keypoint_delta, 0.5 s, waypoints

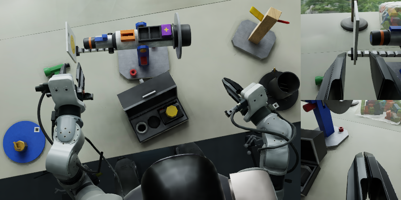R 189 818 215, -58 26 77, 80 0 60, 0. L -182 750 235, -7 26 96, 100 0 7, 27. Camera 933, 0 98 20, 100 0 0

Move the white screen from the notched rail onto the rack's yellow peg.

R500500500500500500500500500 L497509536492501500501501500
